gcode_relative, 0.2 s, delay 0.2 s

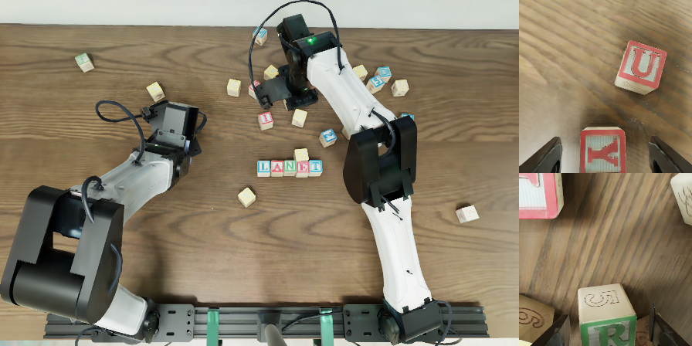R 520 -59 34, 20 6 -98, 92 33 21, 47. L 394 222 46, 55 25 -80, 43 -90 2, 54. Camera 62 34 787, 32 -2 -95, 0 -100 2

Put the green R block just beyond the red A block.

T1 G91 G1 X0.0 Y0.0 Z0.0 A0.0 B0.0 C0.0 S47.5
T2 G91 G1 X1.5 Y-0.6 Z2.6 A-1.6 B6.8 C-4.1 S54.5
